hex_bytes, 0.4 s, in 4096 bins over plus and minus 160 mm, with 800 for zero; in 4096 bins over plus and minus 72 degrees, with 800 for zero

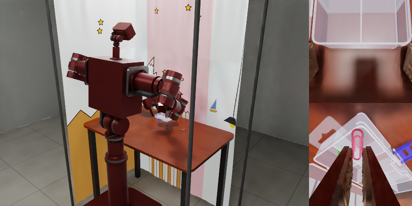R 95 816 1944, -1 90 43, -100 3 -9, 6. L 13 840 2050, 39 85 -36, -71 3 -71, 64. Camera 861, 0 34 94, 100 0 0

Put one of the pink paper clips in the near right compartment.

8017F68057FF7FB806EC48008008008008008004EC
